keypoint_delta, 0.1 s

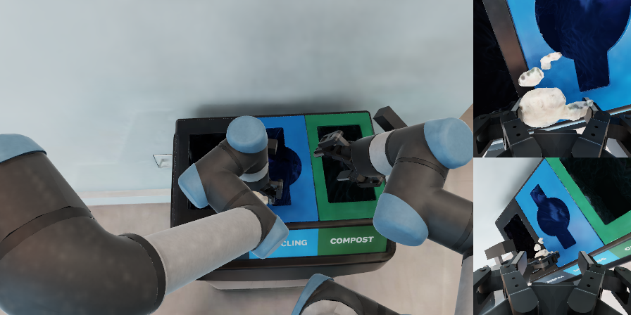R 185 781 362, -42 87 28, 71 50 -50, 66. L 28 964 358, 7 99 -8, 98 -9 -19, 68. Camera 1007, -2 90 44, 100 2 0

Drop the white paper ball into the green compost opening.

R496514500489486507492499507 L498489517474496492552494463
